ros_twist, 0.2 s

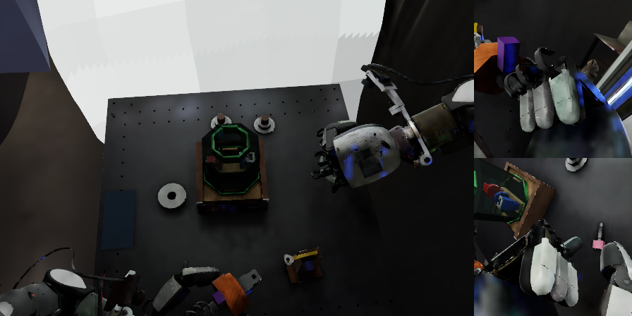R 516 -180 48, 15 2 -99, 36 -93 4, 26, tips 40 96 66, 43 45 71, 23 74 2, 36 73 -13, 47 71 -29. L 280 48 87, 47 -87 -17, -88 -47 -3, 55, tips 33 -112 79, 31 -30 82, 25 -73 17, 41 -70 5, 56 -67 -8. Camera 160 47 690, 50 -6 -86, -13 -99 0

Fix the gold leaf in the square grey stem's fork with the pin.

right_twist: {linear: {x: -0.001, y: 0.002, z: -0.016}, angular: {x: -0.01, y: 0.00, z: 0.01}}
right_gripper: {position: 0.032}
right_thumb: {thumb_x: 0.000, thumb_y: 0.000, thumb_z: 0.000}
right_index: {index_x: 0.000, index_y: 0.000, index_z: 0.000}
right_middle: {middle_x: 0.000, middle_y: 0.000, middle_z: 0.000}
right_ring: {ring_x: 0.000, ring_y: 0.000, ring_z: 0.000}
right_little: {little_x: 0.000, little_y: 0.000, little_z: 0.000}
left_twist: {linear: {x: 0.000, y: 0.000, z: 0.000}, angular: {x: 0.00, y: 0.00, z: 0.00}}
left_gripper: {position: 0.012}
left_thumb: {thumb_x: 0.000, thumb_y: 0.000, thumb_z: 0.000}
left_index: {index_x: 0.000, index_y: 0.000, index_z: 0.000}
left_middle: {middle_x: 0.000, middle_y: 0.000, middle_z: 0.000}
left_ring: {ring_x: 0.000, ring_y: 0.000, ring_z: 0.000}
left_little: {little_x: 0.000, little_y: 0.000, little_z: 0.000}
